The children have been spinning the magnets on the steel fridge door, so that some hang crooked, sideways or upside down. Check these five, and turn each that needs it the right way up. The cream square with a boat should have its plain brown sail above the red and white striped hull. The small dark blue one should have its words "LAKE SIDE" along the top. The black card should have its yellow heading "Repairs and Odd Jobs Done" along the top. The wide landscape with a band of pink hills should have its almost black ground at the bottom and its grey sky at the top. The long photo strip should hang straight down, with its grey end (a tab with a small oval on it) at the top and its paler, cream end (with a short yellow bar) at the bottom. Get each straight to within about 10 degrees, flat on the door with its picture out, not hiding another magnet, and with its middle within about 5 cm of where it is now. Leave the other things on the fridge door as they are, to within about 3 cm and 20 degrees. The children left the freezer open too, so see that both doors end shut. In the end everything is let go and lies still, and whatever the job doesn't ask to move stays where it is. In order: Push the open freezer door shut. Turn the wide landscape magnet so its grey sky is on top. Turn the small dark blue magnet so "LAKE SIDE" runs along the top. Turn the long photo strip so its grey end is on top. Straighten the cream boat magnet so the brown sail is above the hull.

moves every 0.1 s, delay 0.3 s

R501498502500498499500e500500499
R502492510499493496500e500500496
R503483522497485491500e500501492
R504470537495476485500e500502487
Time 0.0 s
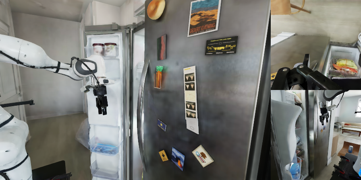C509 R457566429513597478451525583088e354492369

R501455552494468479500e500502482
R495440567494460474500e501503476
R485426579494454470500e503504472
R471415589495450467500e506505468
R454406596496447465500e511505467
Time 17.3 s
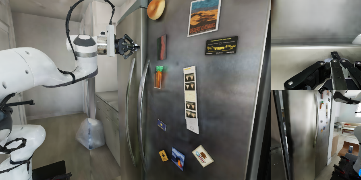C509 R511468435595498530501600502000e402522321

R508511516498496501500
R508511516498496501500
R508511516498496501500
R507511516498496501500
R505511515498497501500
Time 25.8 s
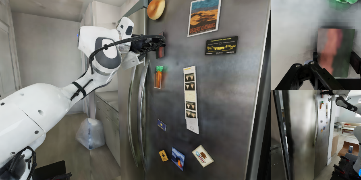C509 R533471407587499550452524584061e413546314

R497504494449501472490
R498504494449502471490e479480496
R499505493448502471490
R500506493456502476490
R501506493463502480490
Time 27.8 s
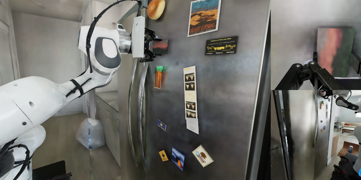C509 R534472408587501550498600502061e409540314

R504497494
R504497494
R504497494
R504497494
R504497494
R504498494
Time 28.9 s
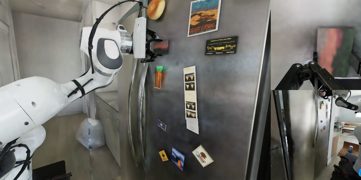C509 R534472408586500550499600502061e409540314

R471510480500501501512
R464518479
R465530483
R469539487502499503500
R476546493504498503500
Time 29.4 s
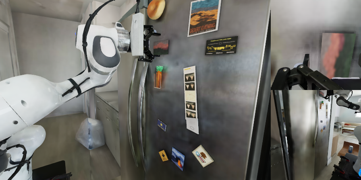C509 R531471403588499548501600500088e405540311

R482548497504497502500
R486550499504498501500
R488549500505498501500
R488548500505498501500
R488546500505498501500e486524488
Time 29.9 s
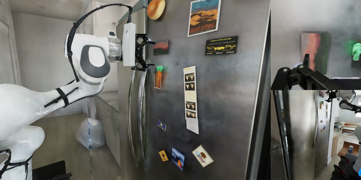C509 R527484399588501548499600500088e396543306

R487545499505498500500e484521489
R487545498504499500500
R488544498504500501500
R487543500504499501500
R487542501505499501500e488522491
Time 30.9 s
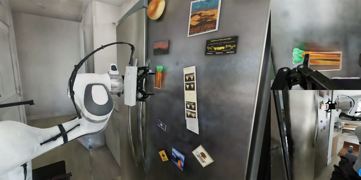C509 R527515397588502548496600503088e391553301

R487539502506498500500
R487538502506498500500
R487538502506499500500e493531494
R487537503506499500500e493532495
R487536503506499500500
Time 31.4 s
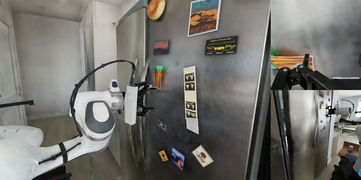C509 R528531396588502548495600504088e390558300

R487535503506498500500
R488534503507498499500
R488534504507499499500
R492532507507499498500e499544499
R496529510508499498500e504545502
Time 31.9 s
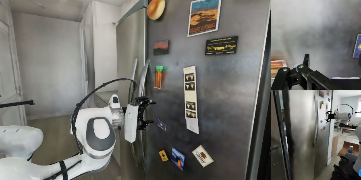C509 R528547395587504548493600505088e389565299

R503521514508499498500
R509512517507498498500
R512504519507498498500
R509498517507498498500
R509495516506499498500
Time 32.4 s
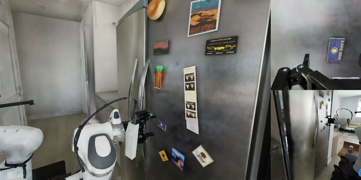C509 R529563395588504548491599507088e390574299

R507494514506499498500
R507494513505500498500
R507494512505500498500
R506494512505500498500
R506494512505500498500
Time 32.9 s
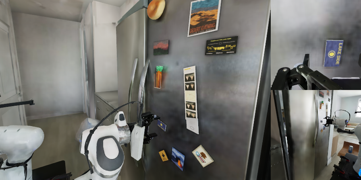C509 R534564399587503549491599509088e396577300

R506494512505500499500
R504494511505500499500
R502494509505500499500
R500494508505500499500
R498493507505500498500
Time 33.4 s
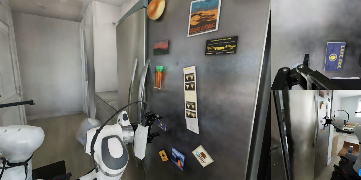C509 R537564401587503550491599509088e399578302

R497493507505500498500
R497493507505500498500
R497493507505500499500
R497494505504501499500
R498495503
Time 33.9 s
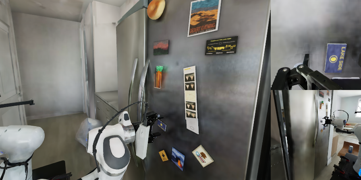C509 R538564401587503550492599509088e400578302

R498497500e498502499
R499499499
R499500498
R499501498
R499501498
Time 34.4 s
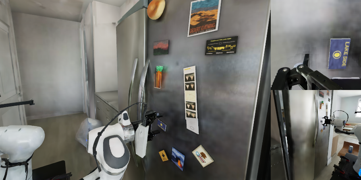C509 R537563403587499550493599514088e401583303

R499502498
R499502498
R499502499
R499502499
R499502500
R500502500
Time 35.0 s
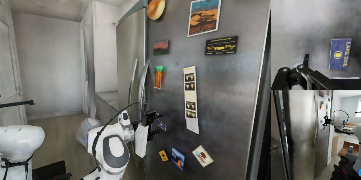C509 R537562403587499549494599514088e401583303

R500502500
R500502501
R500502501
hold
hold
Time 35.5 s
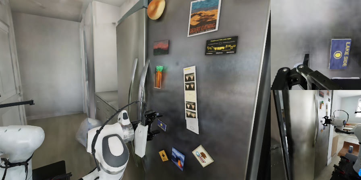C509 R537562403587500549493599513088e401581303

hold
hold
hold
hold
R496502498
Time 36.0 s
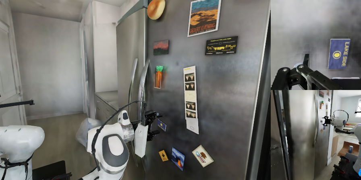C509 R537563403587500549493599513088e400581302

R492503496
R490504494
R491503494
R495503497
R500503501
R504503504
R506503506
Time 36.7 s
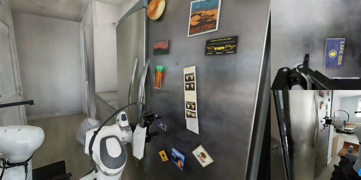C509 R535564401587501549492599512088e399581302

R507502506
R507500506
R507499504
R507498503
R507498502
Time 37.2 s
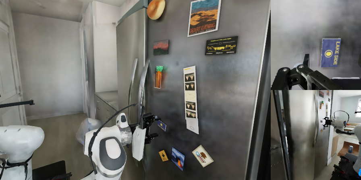C509 R535566402587502549492599511088e398581302

R506498502
R506498503
R504497503
R502497502
R500497500
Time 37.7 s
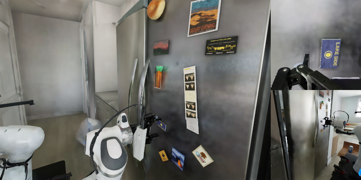C509 R536566402587501549492599512088e399582302

R499497498
R498497498
R498497498
R498497499
R498499499
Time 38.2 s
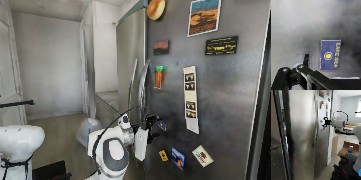C509 R537566403587500549492599514088e401584303

R498500499
R498501499
R498501499
R499501499
hold
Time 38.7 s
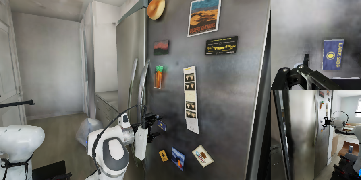C509 R537565403587499549493599513088e401584303

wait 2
R499502501
R499502501
R499502501
R499502501
R498502500500499501460
R498502500500499501460
R498503500500500501460
R499502499500500501460
R499501500500500501460
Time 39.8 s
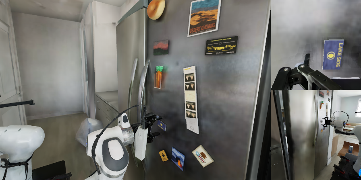C509 R537565403587499549494599513076e400584303

R500501500500500501460
R500501500500500501460
R500501500500500501462
R500501500500500501468
R500500500500500500468
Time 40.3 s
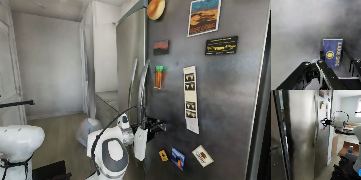C509 R536566402587499549493599513032e400584303

R500499500500500500468
hold
R495499497
R491499495
R487499493
R488499492
R490500493506500504490
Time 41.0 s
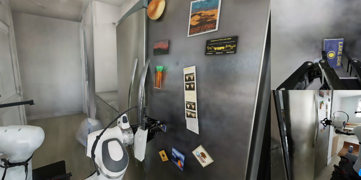C509 R536566403587500550493599513032e399584302

R494501495512500507490
R497501499525500514490
R499500501535500519490
R500500501543501523490
R501499500546501524490
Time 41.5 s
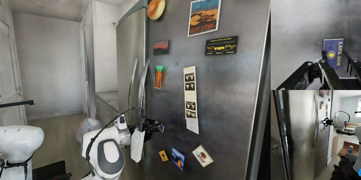C509 R533566400587501550486597522032e396584301

R501499499547501525490
R501499499548501525490
R501499499548501525490
R501499499548502525490
R501498499548502525490
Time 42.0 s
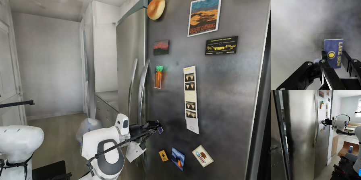C509 R533566401586502550463569562032e396584301

R501498499548502525490
R502498499548502525490
R502499498548502525490
R502499498548502525490
R502499498548502525490
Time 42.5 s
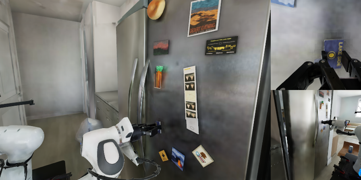C509 R533566401586502550450509586032e396584301

R502499498548502525490
R502499498548502525490
R502499498548502525490
R502499498548502524490
R502499498548502525490
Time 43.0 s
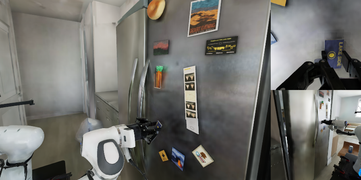C509 R533566401586502551461439569032e396584301

R502499498548502524490
R502499498539502519490
R502499498530502514490
R502498498522502510490
R502498498518502508490
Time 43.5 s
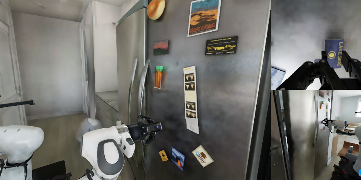C509 R533566401586502551488404524032e396584301

R502498499516502506490
R503498499515502505490
R504498499511502503490
R504498500508502501490
R506498501505502500490
